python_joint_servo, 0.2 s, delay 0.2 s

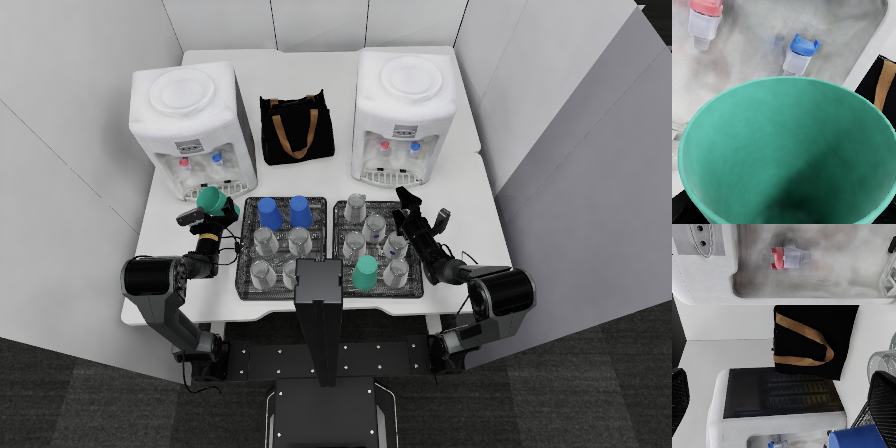R joints 13 87 -19 -8 -58 92, 361 -199 226, 94 34 -11, -10 -3 -99, 95. L joints 1 96 -23 -1 -55 -21, 396 311 169, 97 1 -26, 11 -93 36, 71. Camera -162 -4 1091, 47 -2 -88, -3 -100 1
right.servo_j([0.233, 1.524, -0.337, -0.136, -1.012, 1.612])
right.gripper.move(0.095)
left.servo_j([0.014, 1.677, -0.405, -0.014, -0.964, -0.372])
left.gripper.move(0.071)

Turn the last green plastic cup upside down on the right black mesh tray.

right.servo_j([0.341, 1.522, -0.340, -0.197, -1.046, 1.631])
right.gripper.move(0.094)
left.servo_j([-0.246, 1.532, -0.371, 0.107, -1.011, -0.971])
left.gripper.move(0.030)
